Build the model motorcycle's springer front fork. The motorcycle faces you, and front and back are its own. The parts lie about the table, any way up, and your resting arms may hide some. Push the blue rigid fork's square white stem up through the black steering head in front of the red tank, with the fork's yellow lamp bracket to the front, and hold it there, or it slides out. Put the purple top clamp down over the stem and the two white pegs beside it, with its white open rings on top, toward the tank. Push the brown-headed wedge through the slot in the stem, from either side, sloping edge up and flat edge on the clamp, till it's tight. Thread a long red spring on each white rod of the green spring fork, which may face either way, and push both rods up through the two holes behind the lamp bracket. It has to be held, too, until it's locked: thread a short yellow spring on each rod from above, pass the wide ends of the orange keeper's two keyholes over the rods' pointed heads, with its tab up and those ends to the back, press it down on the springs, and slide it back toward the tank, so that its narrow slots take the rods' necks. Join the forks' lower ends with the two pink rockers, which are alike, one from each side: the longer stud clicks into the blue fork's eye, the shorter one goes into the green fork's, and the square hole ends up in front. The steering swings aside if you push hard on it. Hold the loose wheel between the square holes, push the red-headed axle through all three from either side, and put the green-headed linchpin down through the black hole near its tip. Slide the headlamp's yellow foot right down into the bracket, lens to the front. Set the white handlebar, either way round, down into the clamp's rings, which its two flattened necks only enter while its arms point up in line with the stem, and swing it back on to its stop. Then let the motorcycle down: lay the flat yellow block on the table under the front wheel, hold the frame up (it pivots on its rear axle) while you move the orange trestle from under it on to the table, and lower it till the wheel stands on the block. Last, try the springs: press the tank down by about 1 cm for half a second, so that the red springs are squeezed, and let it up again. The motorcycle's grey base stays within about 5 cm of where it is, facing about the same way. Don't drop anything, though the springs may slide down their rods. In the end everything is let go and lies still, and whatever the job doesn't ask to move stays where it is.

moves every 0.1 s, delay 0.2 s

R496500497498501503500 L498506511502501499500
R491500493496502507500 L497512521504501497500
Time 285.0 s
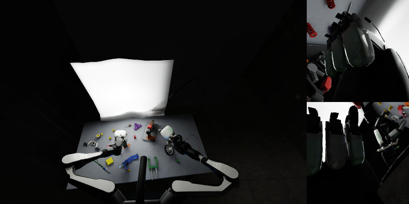C552 R525748356444583496553532421095 L439771354532595505475504597093

R482498488491504515488 L502524535504509493486
R474496483488506521488 L511533545504516488486
R469492481487509524484 L524519544505523486482
R466490480485510525489 L534503539508528487488
R466489479483511525485 L533493530508527491488
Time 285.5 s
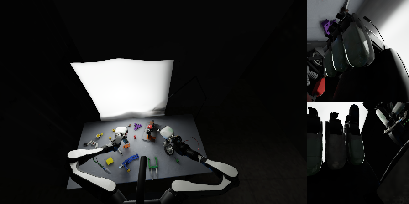C552 R518747352425565492537532413085 L442780369547588507488499599082

R467489479483512525489 L526493523507526498492
R469492478481513524484 L517495521507523504495
R471495477480513522488 L511498520507521508500
R473501474478513520483 L506501522508519511500
R474506472476513519487 L503502525509518514500
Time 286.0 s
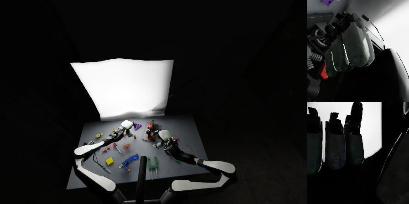C552 R504742343403525500503512401064 L455777381560580493526488596069

R475512468474513516482 L502503529511518517500
R475517465473512514487 L501503532512518519500
R474520463472511514486 L501503535512518522500
R474524463472511513491 L500504537513518524500
R473528467473512513494 L500505537512518525500
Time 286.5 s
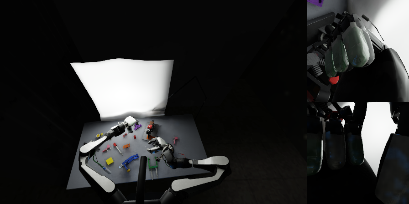C552 R493746332402497522480467408039 L457778390541591489553486584068

R472530470474513513500 L502506534510516523500
R469532473475513514500 L506508526508513518500
R468532475477514515500 L509509519506510513500
R469531476479513515500 L508512511503506507500
R470531476481512514500 L506514505501503503500
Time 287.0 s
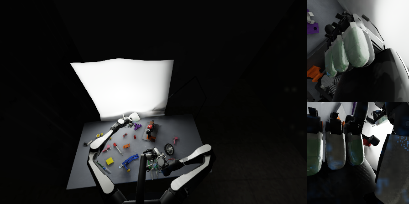C552 R481758321416486552474425439033 L455782404504600498575498566068

R472530478482512513500 L504509501
R473528479483512512500 L503504500
R474527479484512511500 L502499502
R475526479485512510500 L501498502
R477524479486511509500 L502498501
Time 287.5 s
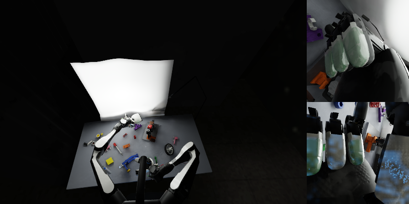C552 R469771315438486577485405471032 L457786406498600500578502562068

R478522480487510508500 L503497501
R479519485488508507500 L502498501
R479515490490506506500 L502498501
R483509497494504504500
R488505503497502502500
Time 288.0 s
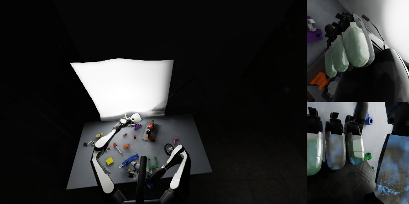C552 R460781309458497591496400495032 L457786406499600500578501562068

R493501503
R497499501
R500500499
hold
hold
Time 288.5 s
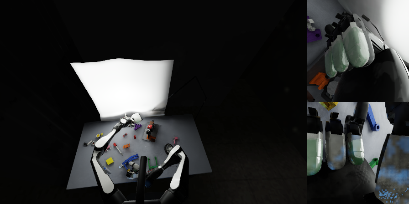C552 R456783310461500592499400499032 L457786406499600500578501562068

hold
R497499508
R495499515
R495498517
R496497516
R496498513
R496498512
R497499509
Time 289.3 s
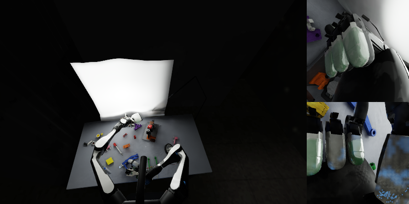C552 R453783315461500592499400500032 L457786406499600500578501562068

R498500508501500501495
R498500509501500500495
R499500510
R498499510
R500500507
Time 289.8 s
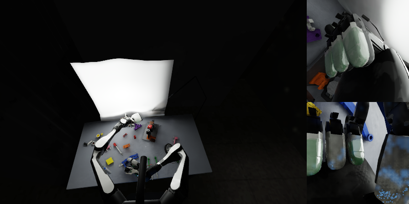C552 R451782318460500591500400500029 L457786406499600500578501562068

R501500505501501500473
R501501503500501500473
R501501502500500500486
hold
R502500502
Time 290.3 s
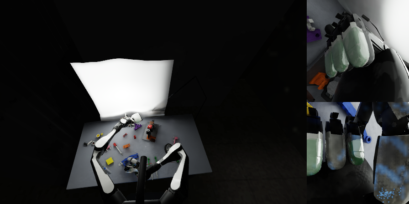C552 R451782320460500592501400500006 L457786406499600500578501562068

hold
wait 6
R500490500
R501480501
R509465514501502507497
R515453527501505513497
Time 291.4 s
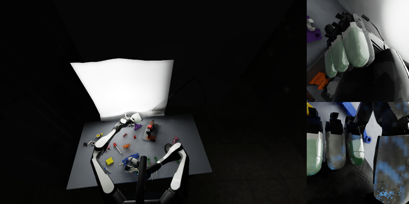C552 R452781320461501592499400501006 L457786406499600500578501562068

R526448535501507517497
R532445537502508519497
R536442528501507522497
R537440519499506524497
R536445504495505526497
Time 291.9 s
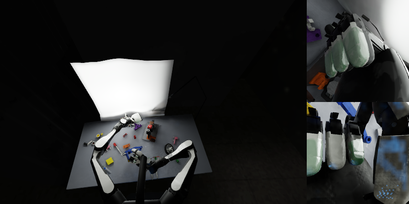C552 R462759333472492596524403499006 L457786406499600500578501562068

R535450494492505528497
R528472489487506526497
R522493489483506523497
R515516499481509520497
R512530507481512518497
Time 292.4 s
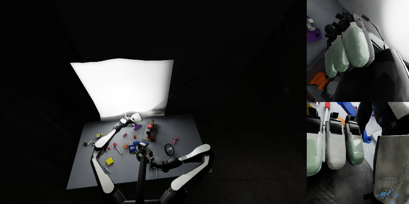C552 R478737335491499600568427505006 L457786406499600500578501562068

R511542513482515518497
R510547515483515518497
R509551513484515519497
R509551512486515520497
R507548509488513519497
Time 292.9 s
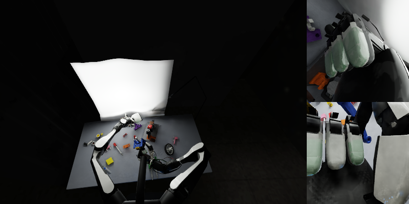C552 R487754341512533594591459503006 L457786406499600500578501562068

R506543506490511516497
R506536505492510515497
R505532505494509514498
R505525506496508512498
R505519506496506511498
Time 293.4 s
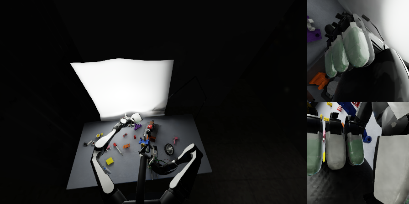C552 R493775347519557580598489485006 L457786406499600500578501562068

R503505507499504508498
R502494509501502504498
R499493506
R498495503
R497498500
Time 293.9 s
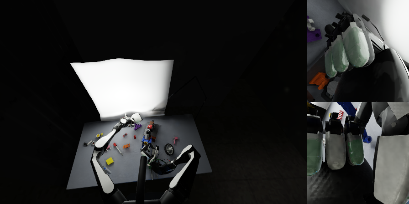C552 R496780350518562576597502476006 L457786406499600500578501562068

R497499499
R497499499
R498500499
R498500499
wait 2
R499499497501501499498
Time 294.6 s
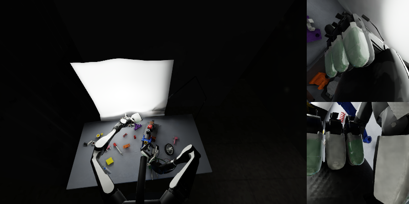C552 R496779351517562577597502476006 L457786406499600500578501562068

R499498494503502498498
R498499492504502498498
R498501493
R499503496
R501502499
R502501501
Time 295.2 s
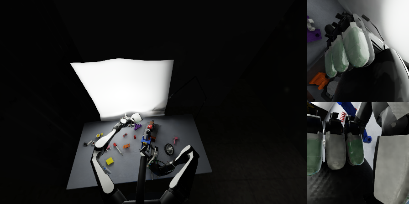C552 R495778349520558579597501475006 L457786406499600500578501562068

R502501501
hold
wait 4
R500497501
R501495503
R501492505
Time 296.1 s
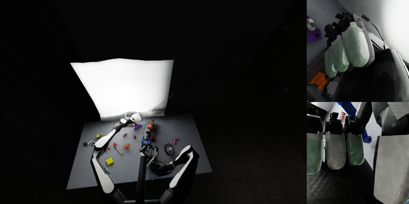C552 R495779349520558579597501475006 L457786406499600500578501562068

R500494503
R500494503500500501498
R500494503
R499494503
R499494503
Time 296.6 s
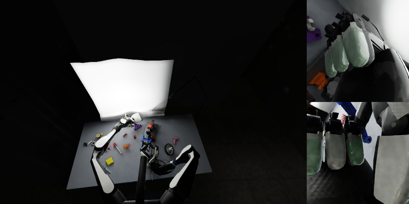C552 R496776350521558579597501474006 L457786406499600500578501562068

R499493502
R500493502
R500491503500500501498
R500490504499501502498
R500492503
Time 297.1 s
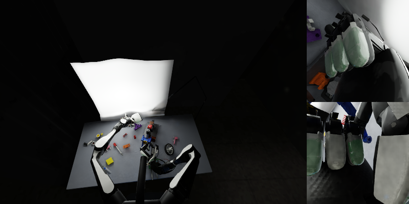C552 R496775351520559578597501474006 L457786406499600500578501562068

R500492503499500501498
R500491503498500501498
R500492503
R500492503499500501498
R500491503498500502498
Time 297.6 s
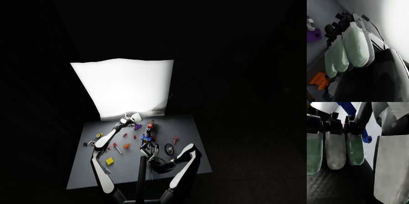C552 R496772352520562576596502473006 L457786406499600500578501562068

R499492503
R500492504499500501498
R500491503498500501498
R500493503
R500492503
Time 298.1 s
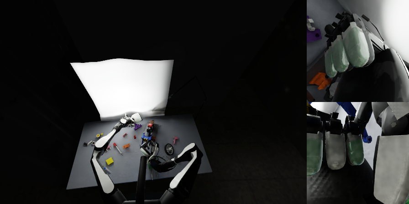C552 R496770352519565573596503473006 L457786406499600500578501562068

R500490505
R500489506501500501498
R501488508
R502486509
R503485510503501500498
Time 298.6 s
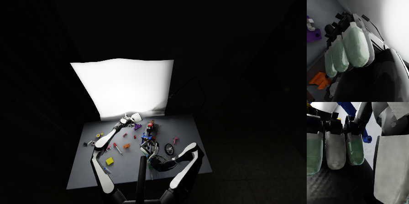C552 R495769352518569571596503473006 L457786406499600500578501562068

R502489507
R502491505
R502491505
R502492505
R502492505
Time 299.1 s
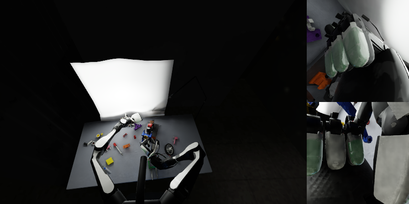C552 R496764356518567572596503473006 L457786406499600500578501562068

R502492505
R502492505
R502492505
R502492505
R502491505
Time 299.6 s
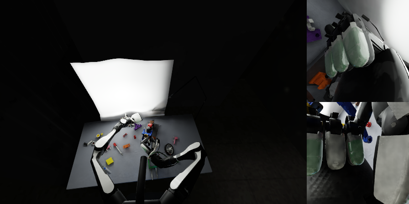C552 R497761357518567572596503473006 L457786406499600500578501562068

R502491505
R502491505
R502492505
R502492505502500500498
R503492505503501500498
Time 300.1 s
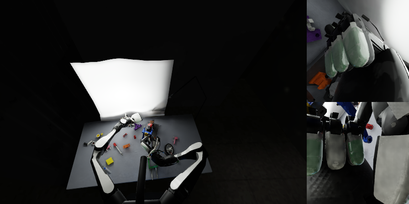C552 R497757359518567572596503473006 L457786406499600500578501562068

R502493503
R501494503
R501494503
R501494502
R501494502
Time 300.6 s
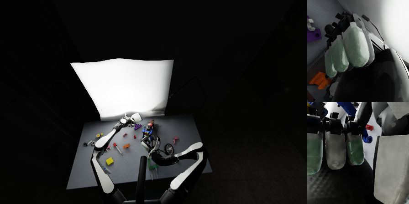C552 R498757360518567572596503473006 L457786406499600500578501562068

R501494503
R501495502
R501495502
R501495502
R501496502
R501496502
R501496502
R501499501503500500498
R501501500504501499498
R501502500506501498498
R501502499506501499498
R500505498504501499498
